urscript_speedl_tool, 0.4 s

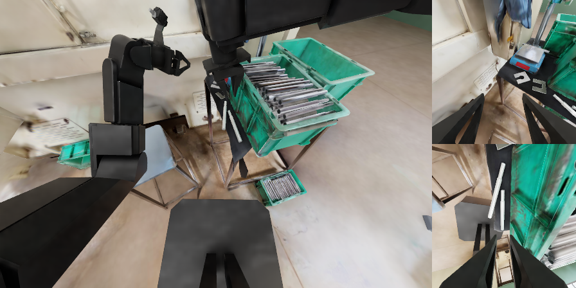R 42 227 301, 23 97 -9, 95 -20 23, 21. L -125 227 475, 53 46 71, 80 1 -61, 63. Base. Camera 352, 0 86 50, 100 -1 0

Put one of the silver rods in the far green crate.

speedl(in_tool([0.011, -0.030, 0.082, -0.23, -0.26, 0.06]), a=5) # right
rq_move(199) # right
speedl(in_tool([0.000, 0.000, 0.000, 0.00, 0.00, 0.00]), a=5) # left
rq_move(93) # left
set_base([0.000, 0.000, 0.005])
